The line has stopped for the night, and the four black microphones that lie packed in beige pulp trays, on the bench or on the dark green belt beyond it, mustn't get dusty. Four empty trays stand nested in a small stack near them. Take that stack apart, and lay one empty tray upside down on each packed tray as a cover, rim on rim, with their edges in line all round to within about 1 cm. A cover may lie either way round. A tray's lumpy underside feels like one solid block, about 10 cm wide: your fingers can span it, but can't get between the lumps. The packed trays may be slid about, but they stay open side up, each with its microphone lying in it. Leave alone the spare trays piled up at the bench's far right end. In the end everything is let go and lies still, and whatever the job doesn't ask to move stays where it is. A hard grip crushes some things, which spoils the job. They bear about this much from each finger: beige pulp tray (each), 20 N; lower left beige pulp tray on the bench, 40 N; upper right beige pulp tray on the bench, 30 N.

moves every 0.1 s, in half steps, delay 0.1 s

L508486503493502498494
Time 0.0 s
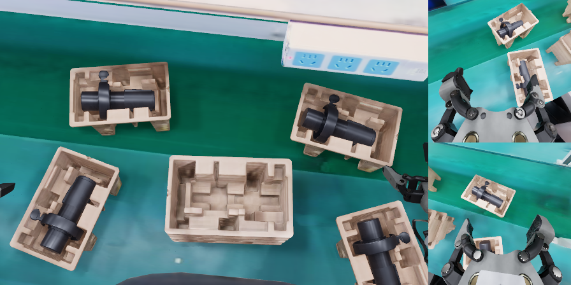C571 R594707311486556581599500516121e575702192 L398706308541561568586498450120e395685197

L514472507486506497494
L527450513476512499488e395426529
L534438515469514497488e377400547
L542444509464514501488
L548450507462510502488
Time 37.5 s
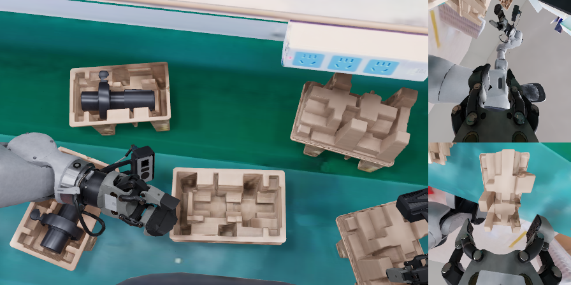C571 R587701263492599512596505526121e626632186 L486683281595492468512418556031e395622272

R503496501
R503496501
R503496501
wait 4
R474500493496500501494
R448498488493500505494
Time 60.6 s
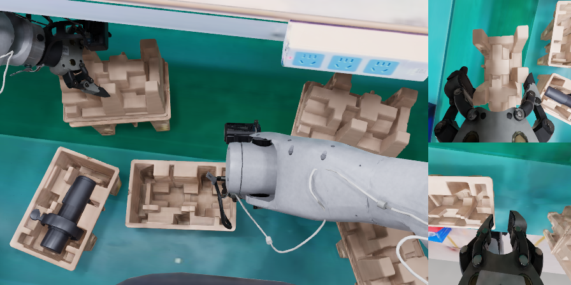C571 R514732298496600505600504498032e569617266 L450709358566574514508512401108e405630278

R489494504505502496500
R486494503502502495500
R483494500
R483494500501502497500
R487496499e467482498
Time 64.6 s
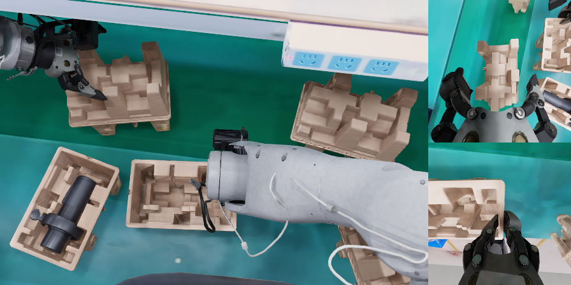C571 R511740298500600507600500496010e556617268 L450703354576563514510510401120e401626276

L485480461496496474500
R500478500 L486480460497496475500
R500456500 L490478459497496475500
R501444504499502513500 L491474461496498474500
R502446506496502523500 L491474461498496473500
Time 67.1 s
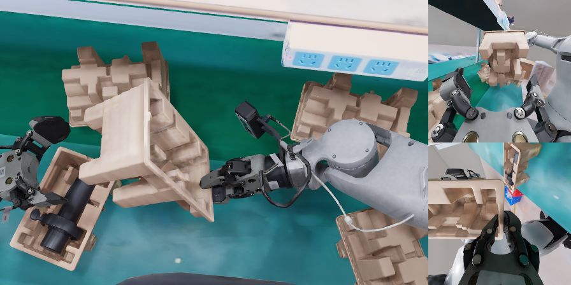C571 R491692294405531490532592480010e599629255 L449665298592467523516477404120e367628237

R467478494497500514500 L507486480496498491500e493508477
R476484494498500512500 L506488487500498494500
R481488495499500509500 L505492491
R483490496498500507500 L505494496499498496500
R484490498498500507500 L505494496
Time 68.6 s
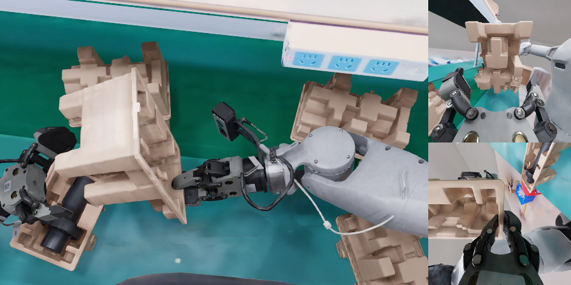C571 R483686293402518490520595478010e597635256 L452663295589462525516474405120e366629234

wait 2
L517498504
L530498505
L534496504499504498500
L527496502
L520496503
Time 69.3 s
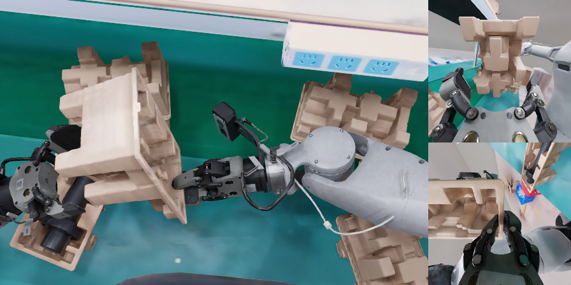C571 R483686293402518490520595478010e597635256 L458662296589462525515474405120e368629238

L518496502
L516496502
L514496503
L512498502
L513498501
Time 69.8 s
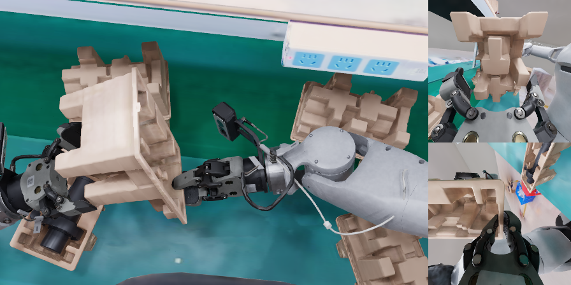C571 R483686293402518490520595478010e597635256 L461662296589462525515474405120e368629240

L512498502
L506498500
Le498508494
hold
hold
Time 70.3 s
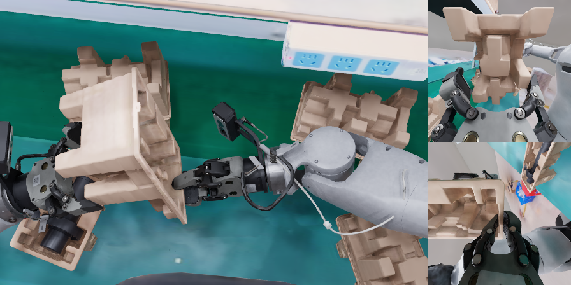C571 R483686293402518490520595478010e597635256 L462662297589462525515474405120e369629241

L498498501502500499494
L500498500502500499494
L501500502500500500488
L500500500500502500488
L500500500500500500488
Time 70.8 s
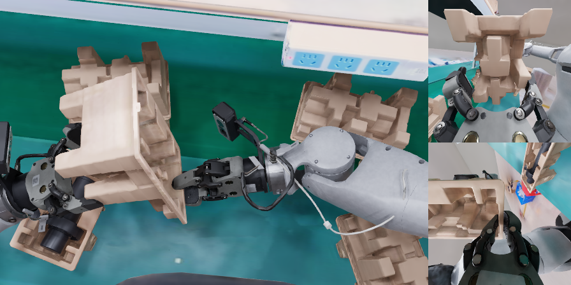C571 R483686293402518490520596478010e597635256 L462662297589462524515474405109e369630240

L502500499500500500488
L502500499500500500494
L500500500500500500494
L500500500500500500494
L500500500500500500504
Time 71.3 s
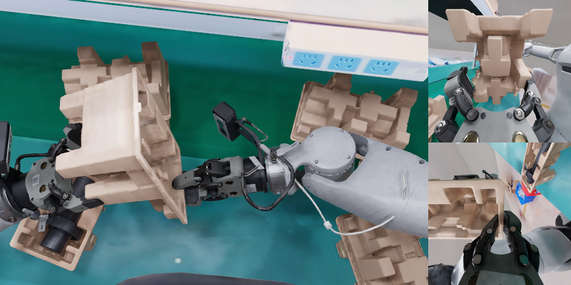C571 R483686293402518490520595478010e597635256 L462662297589462524515474405109e369630240

hold
hold
R500500500500500500523
R500500500500500500523
R500500500500500500517
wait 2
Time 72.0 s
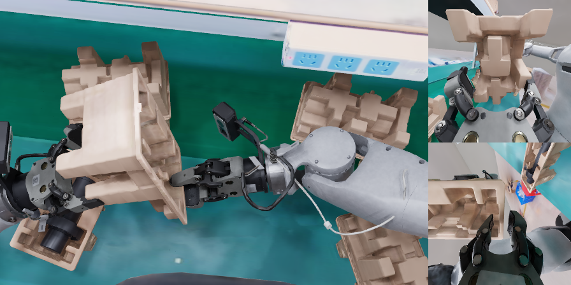C571 R483686293402518490520595478032e598634256 L462662297589462524515474405109e369630240

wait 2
R526494505
R551490510
R569488522502504499500 L498508501495500509500
R571486528504506499500 L496518501491498514500
R546492518 L490526506485492523500
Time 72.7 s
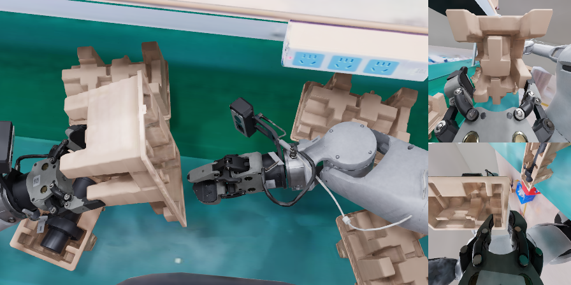C571 R493684295402517491519596478032e602634253 L462664297591468526516472405109e368629237

R519498510e515506488 L488534507482492531500
R504502500e506510493 L483532507482492531500
L483530507482492531500
L481528507482490531500
L481526507482490531500
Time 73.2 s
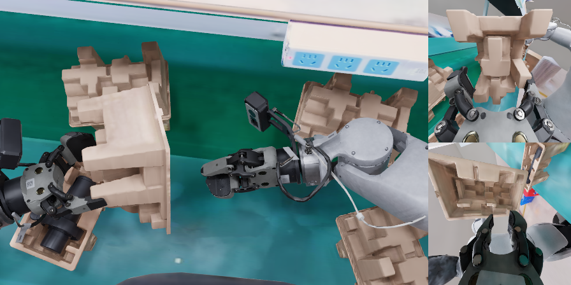C571 R495683296402518492519596479032e604634251 L459675298594501534532462413109e364629222

L480526508483490533500
L477524507483492533500
L475522508482490531500
L472522507482490531500
L472522505482490531500
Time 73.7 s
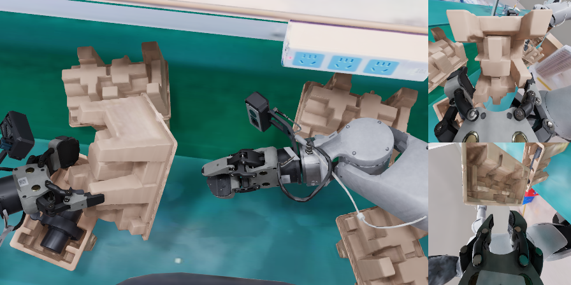C571 R496683296402518492520596479032e604634250 L452684299584539539553460425109e363630211

L468522506483490533500
L467520502483490533500e500488494
L465520503485490532500e500488500
L465526499483488533500
L465526499482488531500
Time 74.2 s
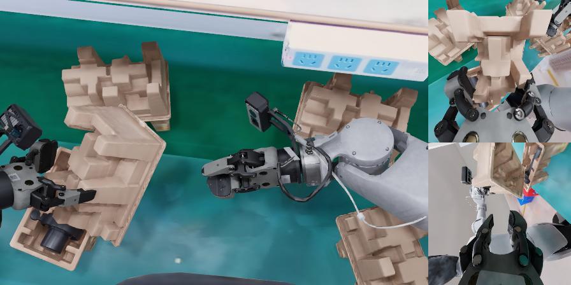C571 R496683296402518492520596479032e604634250 L443691300566565538570467437109e363629210

L468524495482488531500
L464524497485488532500
L470524495485488532500
L467528494485486534500
L470530490487488531500
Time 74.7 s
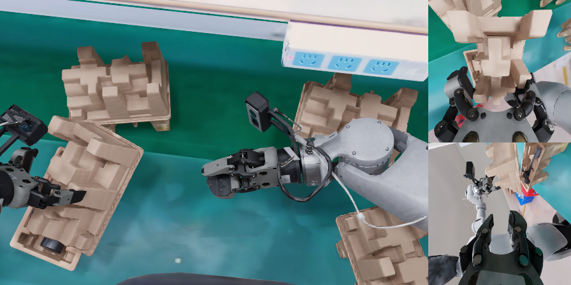C571 R496683296402518492520596479032e604634250 L433699299538586533585481451108e363628215

L472530489487488531500
L484520493490492519500
L491516493493496516500
L484520491492492518500
L487522490491492516500
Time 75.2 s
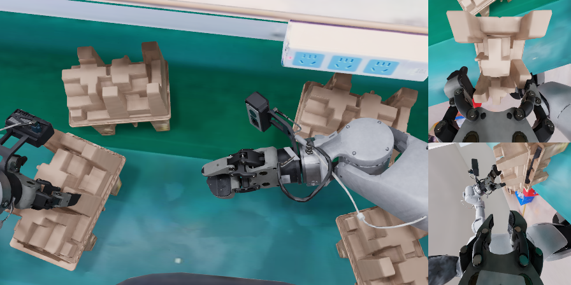C571 R496683296402518492520596479032e604634250 L427705297516595528592496461108e364628223

L490518491493494514500
L493516492495496509500
L496514495496498506500
L494516496496498506500
L494516496496498506500
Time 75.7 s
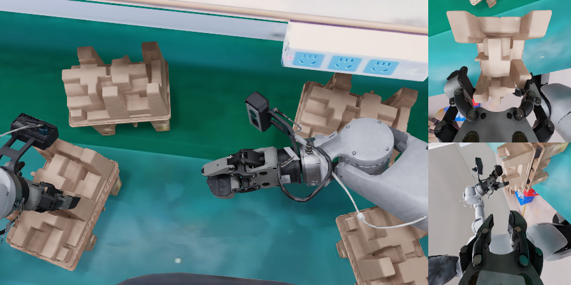C571 R496683296402518492520596479032e604634250 L426708296509596525593501464108e365627227

L494514496498498505500
L496512495
L498508494
L499504496
hold
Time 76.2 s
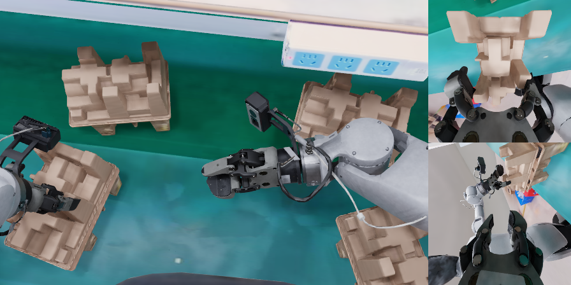C571 R496683296402518492520596479032e604634250 L425710296507597524593503464108e365627228

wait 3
L499510498
L500514500
L500516500
L500514500
L502514499
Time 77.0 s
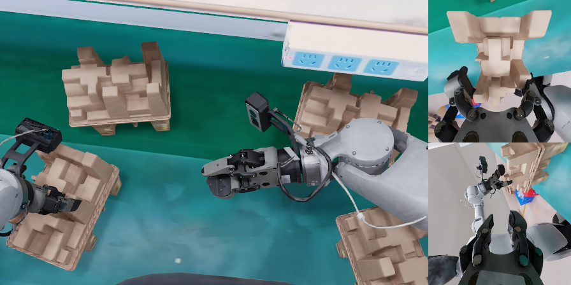C571 R496683296402518492520596479032e604634250 L425713295507597524593503465108e365628229

L502512499
L500510500
L500506500
hold
hold
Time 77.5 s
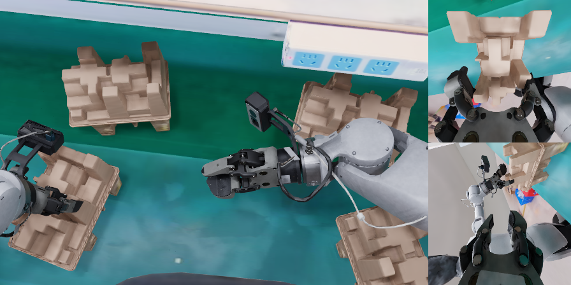C571 R496683296402518492520596479032e604634250 L425714295506597524593503465108e365628230

hold
R500500500500500500540 L500502500500500500514
R500500500500500500540 L500502500500500500513
R500500500500500500540 L500478500500500500510
R500500500500500500540 L500460500
R500500500500500500540 L502452506
